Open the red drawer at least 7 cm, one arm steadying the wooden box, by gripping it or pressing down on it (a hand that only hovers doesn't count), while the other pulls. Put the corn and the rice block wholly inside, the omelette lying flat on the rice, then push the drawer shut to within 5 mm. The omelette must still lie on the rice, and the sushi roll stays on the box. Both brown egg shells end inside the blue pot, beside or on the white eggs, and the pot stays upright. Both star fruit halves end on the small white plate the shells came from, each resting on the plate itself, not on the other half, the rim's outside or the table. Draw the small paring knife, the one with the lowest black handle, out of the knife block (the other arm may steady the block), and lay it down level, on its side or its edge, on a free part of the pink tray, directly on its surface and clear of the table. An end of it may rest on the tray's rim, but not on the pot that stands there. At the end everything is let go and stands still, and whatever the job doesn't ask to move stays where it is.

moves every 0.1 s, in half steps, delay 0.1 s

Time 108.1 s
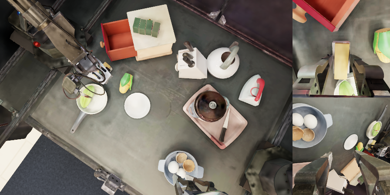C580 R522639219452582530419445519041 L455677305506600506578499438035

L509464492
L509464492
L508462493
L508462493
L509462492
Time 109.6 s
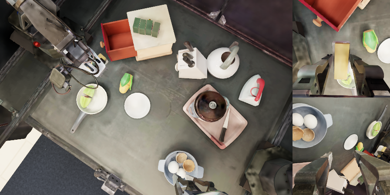C580 R522639219452582530419445519041 L455658305506600506579499438035

L508460493
L504470495
L501482497498502501490
L501488497
L504490495
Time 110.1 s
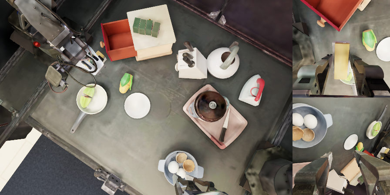C580 R522639219452582530419445519041 L454653306505600508578501438035

L507490496
L509492495
L509492495
L505492497
L503496498
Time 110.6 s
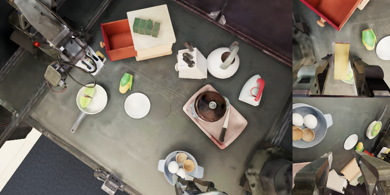C580 R522639219452582530419445519041 L454652305504600507578501437035

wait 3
L503500501
L506498503500504500490
L510500508500508500490
L515500514500512500490
L521502520501516502490
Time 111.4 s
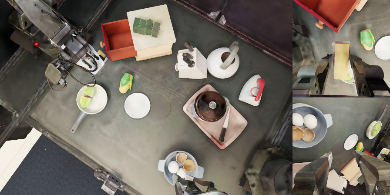C580 R522639219452582530419445519041 L456652306505600506576500434035

L524502525499518503490
L526502529498522501490
L529502534498524501490
L528502537498524501490
L529502541498524501490
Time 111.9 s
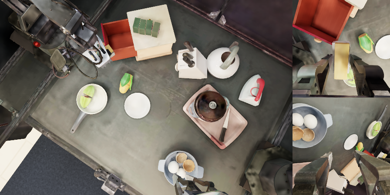C580 R522639219452582530419445519041 L461652312505600505564500423035

L527504542501526502490
L526504545500528500490
L524504546500528500490
L520504546500526500490
L517502545500524500490
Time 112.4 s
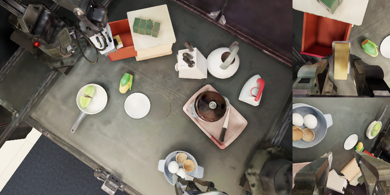C580 R522639219452582530419445519041 L468652322507600502543499410035

L514504543500522500490
L513502539502520499490
L510502533502518499490
L505504529501514502490
L504504523501510502490
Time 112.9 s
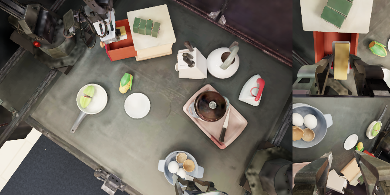C580 R522639219452582530419445519041 L471651331508600502526499404036

L502504515501506502490
L500504507
L498504501
L497504499
hold
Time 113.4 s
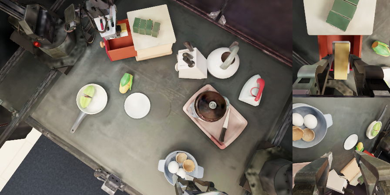C580 R522639219452582530419445519041 L472651334508600502523500403036

L497504499
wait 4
L495512499499500503490
L490524499500500504490
L490522499
L490524499
L492528498
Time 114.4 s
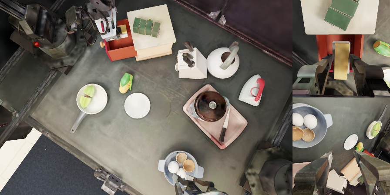C580 R522639219452582530419445519041 L471654334507600502523500403036

L495534499
L495534499
L494536497499498503490
L494536497
L492536498497498502490
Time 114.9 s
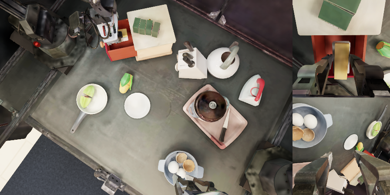C580 R522639219452582530419445519041 L471660333506600501523500403036

L492536498
L492534498
L491536501497498502490
L491534501
L491536501496498500490
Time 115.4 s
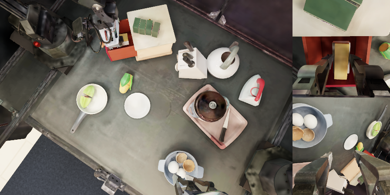C580 R522639219452582530419445519041 L471667333506600500523498403036

L493534500496500500490
L493536500494498501490
L493534500494498501490
L492534498494498501490
L496524498495498499490
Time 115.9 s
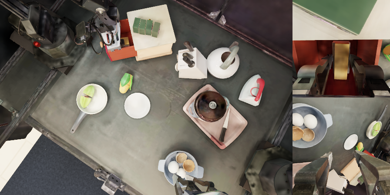C580 R522639219452582530419445519041 L471673332507600496523495403036

L502512496495500496490
L501506497
L495504499
L494504501
L491504501
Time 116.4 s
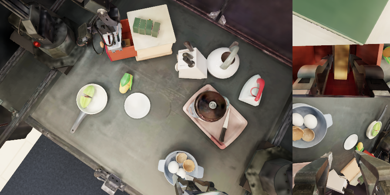C580 R522639219452582530419445519041 L473675332509599493522491403036

L491504501500498500514
L493504500500498500508
L496502500
L495502499
hold
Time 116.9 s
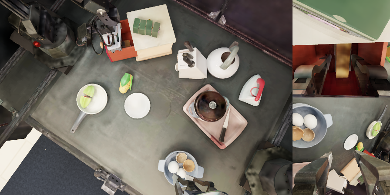C580 R522639219452582530419445519041 L472676332509599493522491403043

hold
hold
L507488500501500497500
L512478500501500495500
L512470500
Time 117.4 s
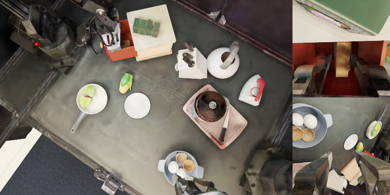C580 R522639219452582530419445519041 L472675332510599493523491403043

L512468500
L511466498
L509468499
L509466499502502499500
L510466501
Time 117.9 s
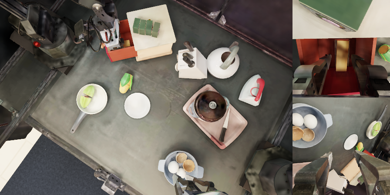C580 R522639219452582530419445519041 L472670332511599494523491403043

L504476500503502501500
L500488500502502503500
L501494506504500502500
L503494512505500501500
L505496520508500502494
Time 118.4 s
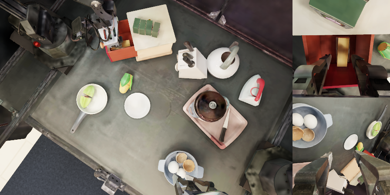C580 R522639219452582530419445519041 L471667333508600496524494403043

L503496526511500503494
L501500530513500502484
L499504531513500502486
L501504522508502502492
L498510520507502505487
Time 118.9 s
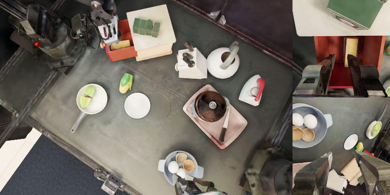C580 R522639219452582530419445519041 L470667337507600503523501403025

L495514519507500505488
L496512516506500503493
L494516510505500504492
L495518507503500505493
L495520507
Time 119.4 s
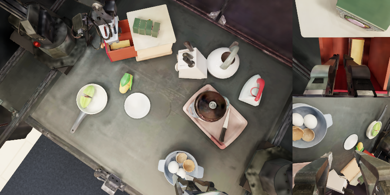C580 R522639219452582530419445519041 L469669340505600507523506403004

L497514506
L496514505
L496516505
L496518505
L498516504
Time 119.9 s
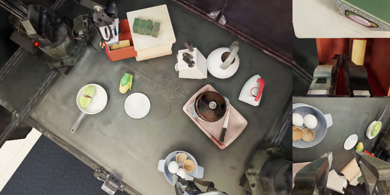C580 R522639219452582530419445519041 L469672340505600507523506403000

L498514504
L496514505
L496514505
L495514503
L495514503
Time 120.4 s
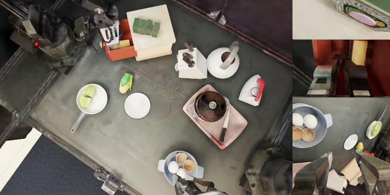C580 R522639219452582530419445519041 L469674340505600507523506403000

L498514504
L498514504
L499510503503500501500
L505506504
L506504503502502499500
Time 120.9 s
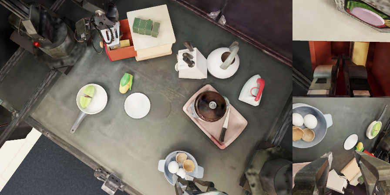C580 R522639219452582530419445519041 L469676340505600508524506403000

L505502501
L503502501
hold
hold
hold
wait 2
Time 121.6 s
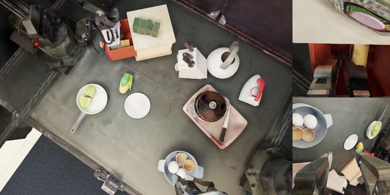C580 R522639219452582530419445519041 L470676341506599508523507403000

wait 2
L504498495497500499500
L506498490495500499500
L507498480491500496500
L510498473488500495500
L511498468485500495500
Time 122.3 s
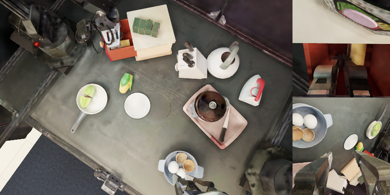C580 R522639219452582530419445519041 L470677339505600506523505403000

L509498467485500495500
L510498473486498496500
L508498479489498497500
L506498487494498497500
L506496494
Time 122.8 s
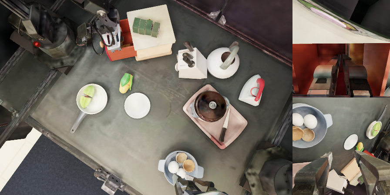C580 R522639219452582530419445519041 L471677333508600496523494403000

L506492506
L505486513498496497500
L507478512499496494500
L510472508500500493500
L508468502
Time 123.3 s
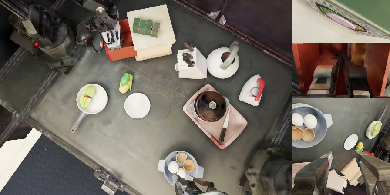C580 R522639219452582530419445519041 L471675334509599495523493403000

L507466500
L509464499
L509464499502500499500
L508464498
L505466497
